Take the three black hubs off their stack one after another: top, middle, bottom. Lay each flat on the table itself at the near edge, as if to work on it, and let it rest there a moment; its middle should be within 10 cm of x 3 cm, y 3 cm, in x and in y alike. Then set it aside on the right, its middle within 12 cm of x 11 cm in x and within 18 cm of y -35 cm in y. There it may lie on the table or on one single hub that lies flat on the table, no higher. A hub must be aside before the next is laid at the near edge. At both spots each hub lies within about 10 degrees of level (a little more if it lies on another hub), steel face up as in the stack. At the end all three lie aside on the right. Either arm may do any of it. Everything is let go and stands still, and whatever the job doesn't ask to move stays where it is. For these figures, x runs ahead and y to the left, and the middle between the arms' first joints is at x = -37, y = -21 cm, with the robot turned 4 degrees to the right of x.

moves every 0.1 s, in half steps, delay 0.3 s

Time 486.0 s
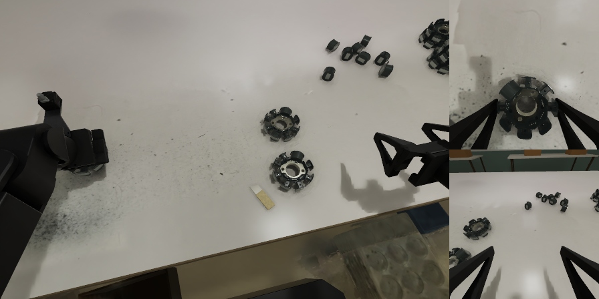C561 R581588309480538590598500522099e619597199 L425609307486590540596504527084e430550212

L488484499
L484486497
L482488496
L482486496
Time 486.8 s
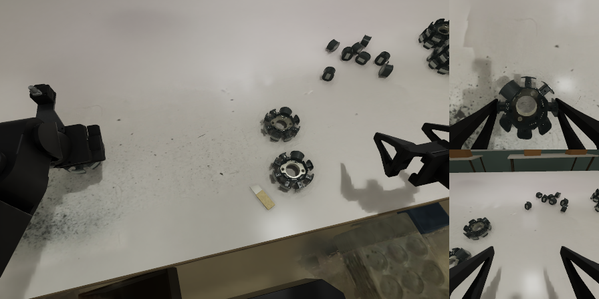C561 R581588309480538590598500522099e619597199 L425604306484590541596505526084e428548210

L500496502
L500496502
L500496502
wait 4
L516500495500502500490
L529500487500506500490
L550504478498512502490
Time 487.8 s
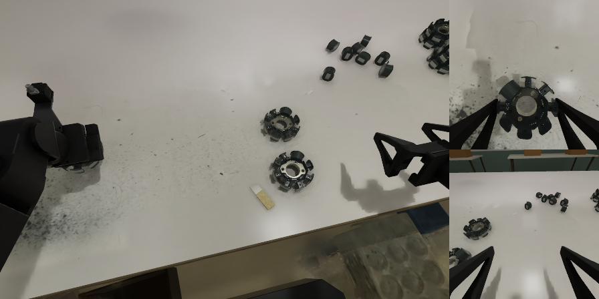C561 R581588309480538590598500522099e619597199 L425604306485589542596504526084e428548209

L559512465496514502490
L571520458496518502490
L573518458496518502490
L573516460496518502490
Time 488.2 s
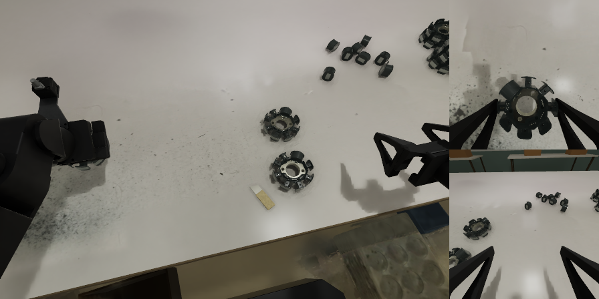C561 R581588309480538590598500522099e619597199 L431600306487588545597504522084e427548208

L573516460496518502490
L575518457494518501490
L572518456494518501490
L573518458496518502490
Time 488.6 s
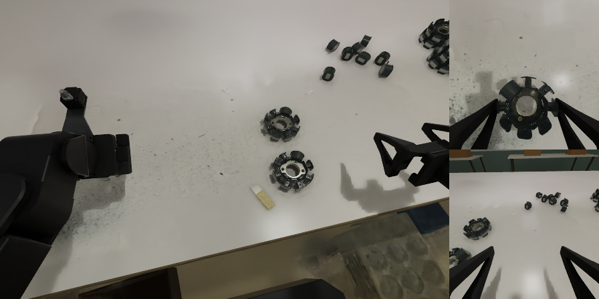C561 R581588309480538590598500522099e619597199 L444600300491588546599504512084e427550204

L573520458496518502490e509524485
L574526455496518502490e513528485
L575530459496516498490
L560524473496512498490
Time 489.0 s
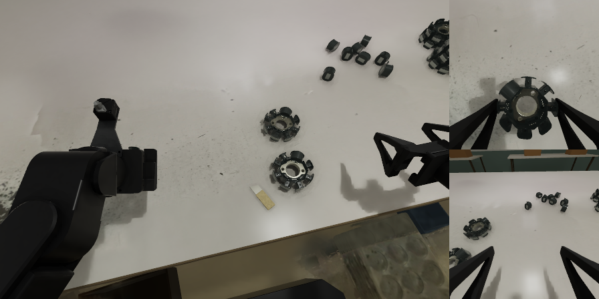C561 R581588309480538590598500522099e619597199 L458600293495588546600506500084e427552202

L552530479496512498490
L549538482496510498490
L546540478496510498490
L544540478496508498490
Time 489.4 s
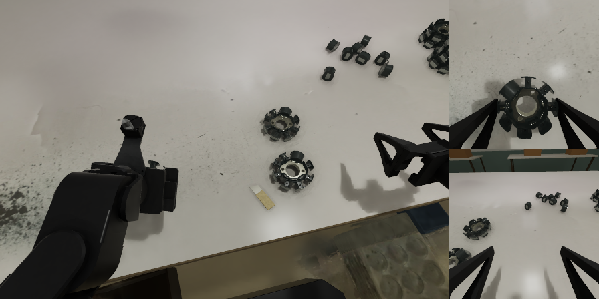C561 R581588309480538590598500522099e619597199 L465601289498589546600506494084e428555200

L533538483496506498490
L527536488496504498490
L521538488
L519540488
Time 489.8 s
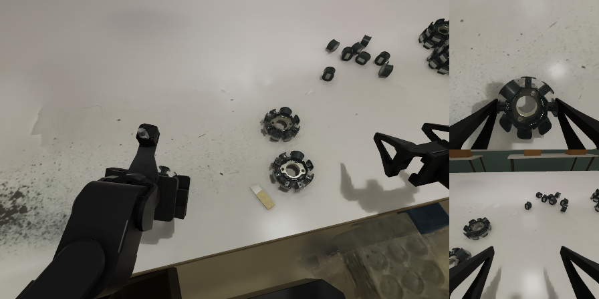C561 R581588309480538590598500522099e619597199 L469604287499589546599506491084e429556200

L515540489
L513540489
L515538487
L517534486494504501490
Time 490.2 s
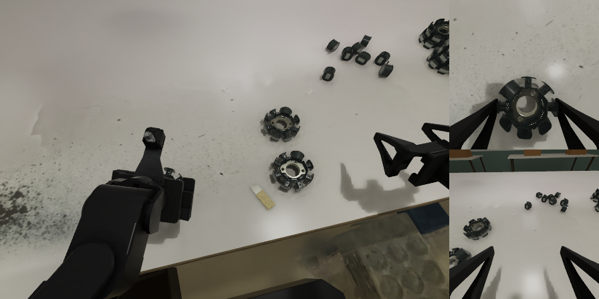C561 R581588309480538590598500522099e619597199 L471607287500588547599505490084e430557200

L517530488
L513526491
L513524491
L515524491496502498517
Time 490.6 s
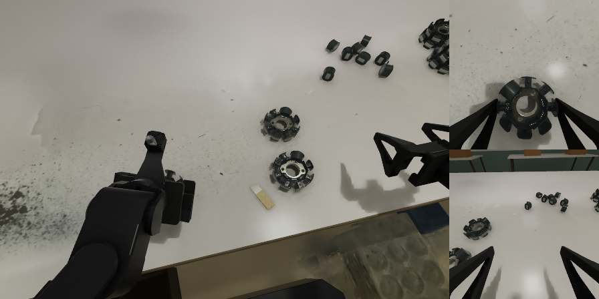C561 R581588309480538590598500522099e619597199 L471608287500589546599506490084e430558200

L515524491496502498517
L513520489496500498514
L505518490
L503512492
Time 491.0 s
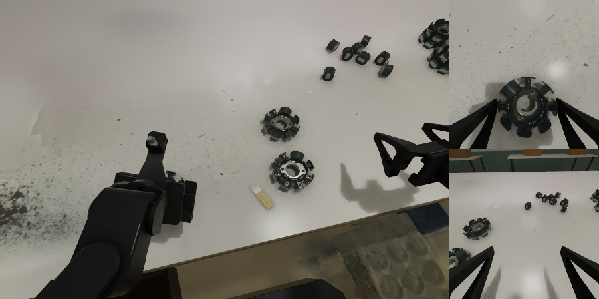C561 R581588309480538590598500522099e619597199 L471609287500589546599506489092e430558200

L500504498
hold
hold
hold
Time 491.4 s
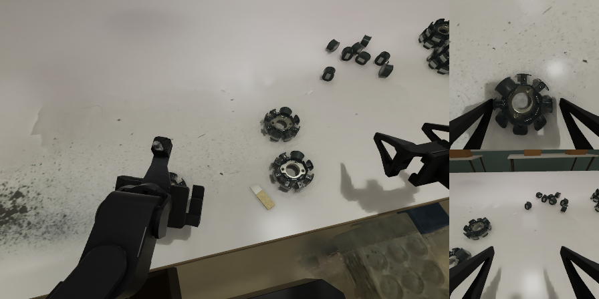C561 R581588309480538590598500522099e619597199 L472611286501589545599505489100e431559200

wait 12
L500500500500500500471
L500500500500500500471
L502500500500502500483
L500500500500502500487
L500500500500500500488
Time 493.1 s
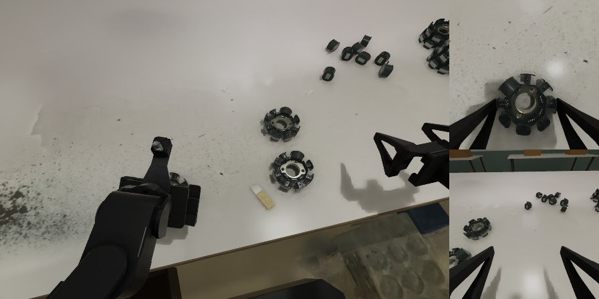C561 R581588309480538590598500522099e619597199 L472611286500589545599505489084e431559200

L498500500500500502488
L500494500
L500488500
L502474502
L505462506
L509454513
L514444527508502499490
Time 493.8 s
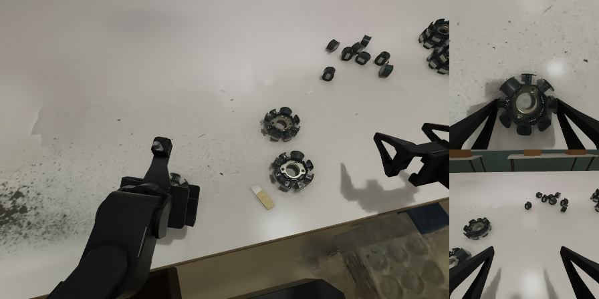C561 R581588309480538590598500522099e619597199 L473611285500590543599505489084e431559200

L510452527510502499490
L510466521508502499490
L505478512
L503478514506500501490
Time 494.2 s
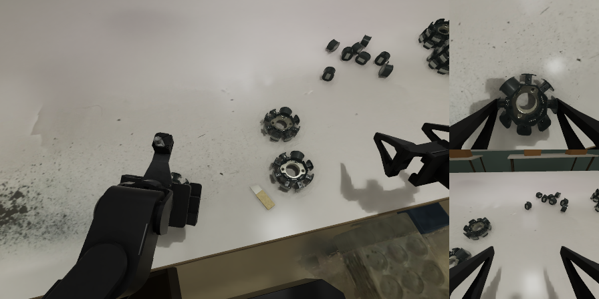C561 R581588309480538590598500522099e619597199 L474608285500591542599505489084e431558201

L503476514506500501490
L505478514506502499490
L505482512
L501490506
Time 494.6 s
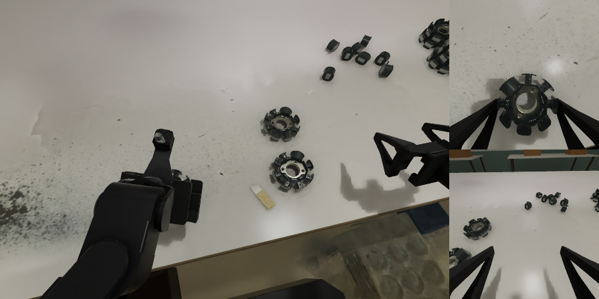C561 R581588309480538590598500522099e619597199 L474606286500590543599505490084e431558202

L502494502
L500496502
hold
hold
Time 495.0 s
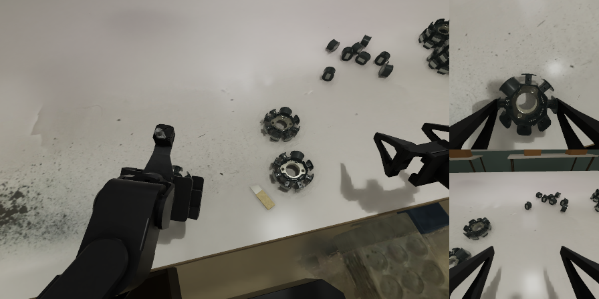C561 R581588309480538590598500522099e619597199 L475605287500590544599505489084e431558203

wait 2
L513498511500504500490
L524498520500508500490
L543498536500512500490
L550504540498514500490
L552506544498516500490
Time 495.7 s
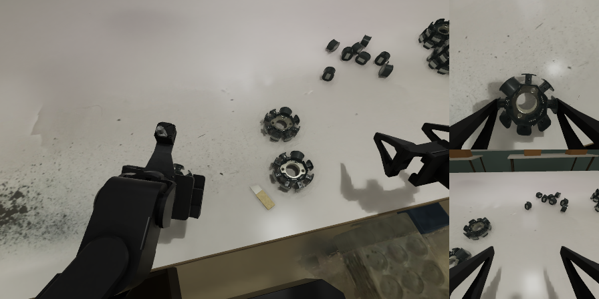C561 R581588309480538590598500522099e619597199 L477603289502589545599505486084e432558205

L548504546498514500490
L546506546498514500490
L550506546498514500490
L552508544498514500490
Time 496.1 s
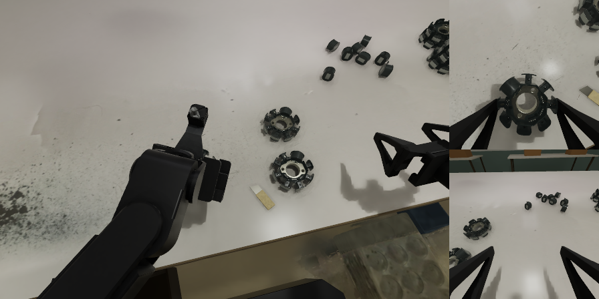C561 R581588309480538590598500522099e619597199 L489602298508589545597504474084e438559214

L552506544498514500490
L550510544498514500490
L546514544498514500490
L527516528496506500490
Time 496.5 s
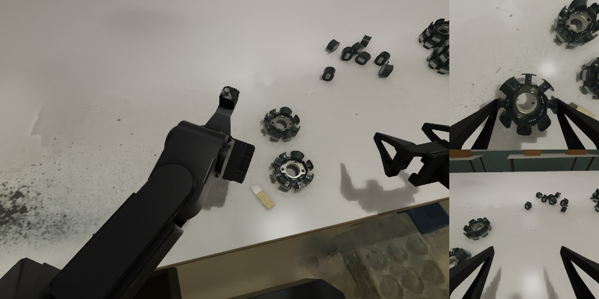C561 R581588309480538590598500522099e619597199 L499602306513589544593505464084e443559223

L516522521496504502490
L514528517496506502490
L518530519496504500490e527510516
L515522515498502500490e523512510
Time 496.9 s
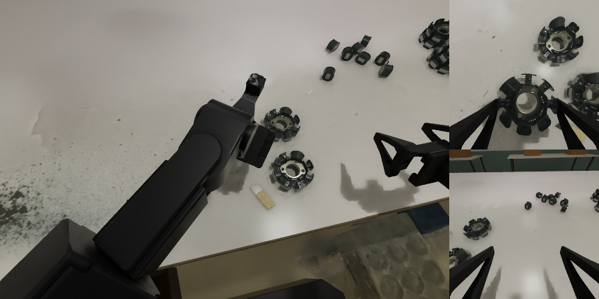C561 R581588309480538590598500522099e619597199 L508603313517588543589504455084e451558232

L505524508
L494526501
L492530497
L498530496
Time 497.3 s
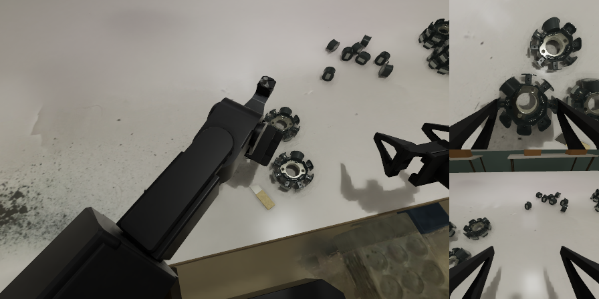C561 R581588309480538590598500522099e619597199 L513606316519589542587505451084e454559234

L499530494
L499534492
L497534490
L497526490
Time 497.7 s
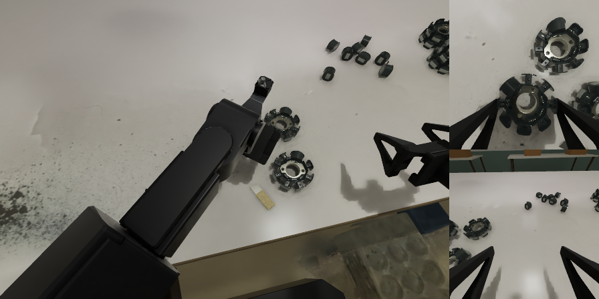C561 R581588309480538590598500522099e619597199 L512608317518589543588505452084e455559235

L499520490
L501518490
L501518492
L501518492496502500518
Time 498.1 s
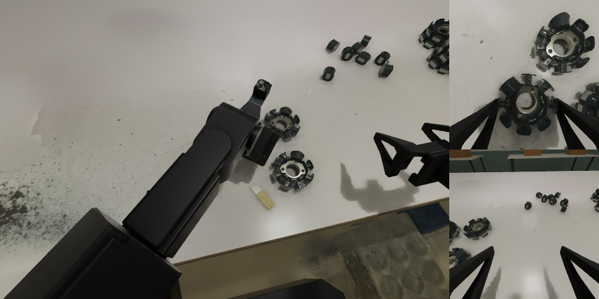C561 R581588309480538590598500522099e619597199 L511610317518589543588505453084e455560235

L499514492498502500518
L498506496498498500513
L496506496
L500506496
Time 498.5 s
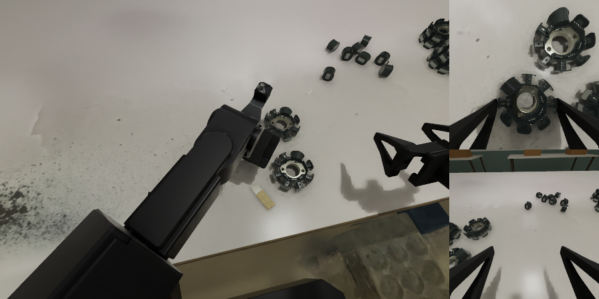C561 R581588309480538590598500522099e619597199 L512611317518589542588505452093e456560234

L500506496
L498506496
L498502498
hold
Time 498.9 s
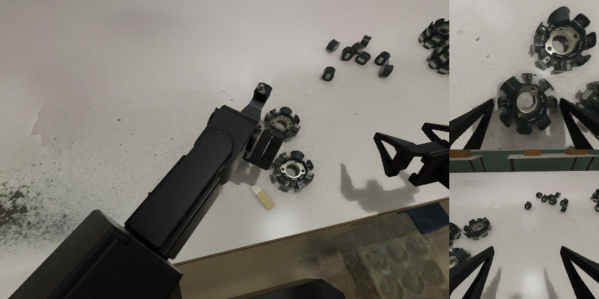C561 R581588309480538590598500522099e619597199 L512611316518589542588504452099e456560234

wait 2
L492492505
L489484507
L487470509
L487460509
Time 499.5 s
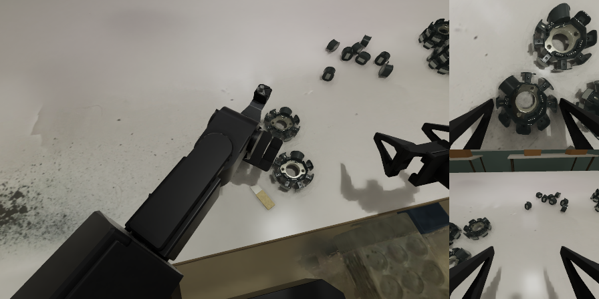C561 R581588309480538590598500522099e619597199 L512612316518589541588504452099e456560234

L487434511
L487414507506500499500
L486406497508500499500
L489410487508500499500
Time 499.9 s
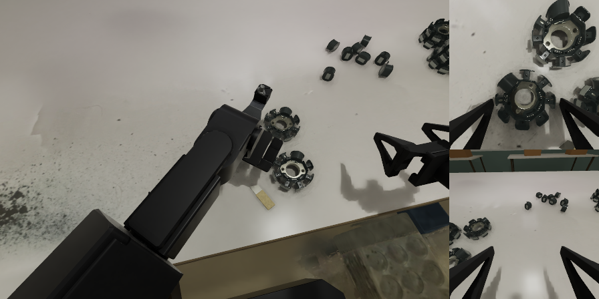C561 R581588309480538590598500522099e619597199 L512610315518591538587503452099e455560234

L492424481508502497500
L494432480506502497500
L491454491
L492468503506500499500
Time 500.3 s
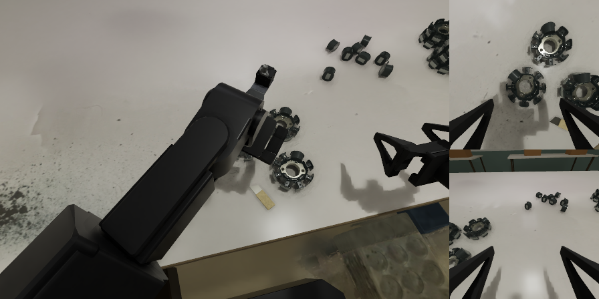C561 R581588309480538590598500522099e619597199 L511597312518590539588504452099e451557234

L489480507
L489482507
L489482507
L489482507
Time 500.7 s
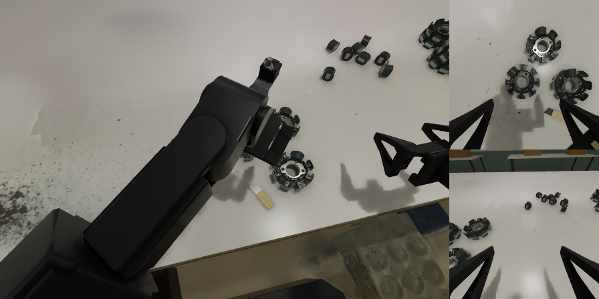C561 R581588309480538590598500522099e619597199 L511592310519590539587503451099e449556233

L491484507
L494490503
hold
hold
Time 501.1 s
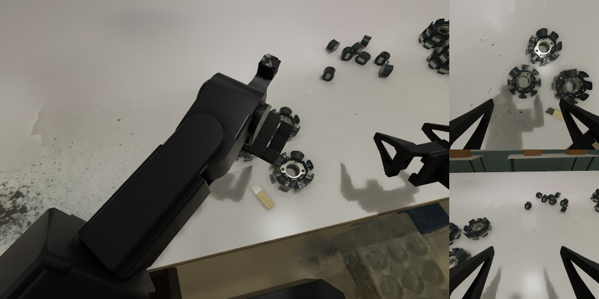C561 R581588309480538590598500522099e619597199 L510590311518590541587504452099e449555233

hold
hold
hold
hold
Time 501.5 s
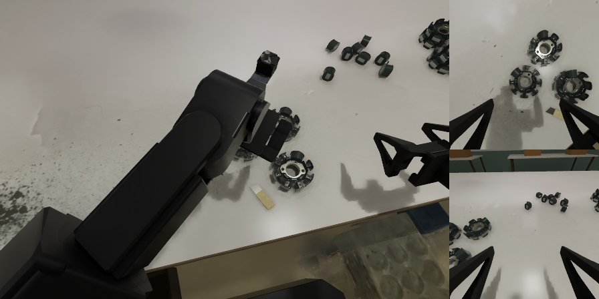C561 R581588309480538590598500522099e619597199 L510590311518589541587504452099e448555233

hold
hold
hold
hold
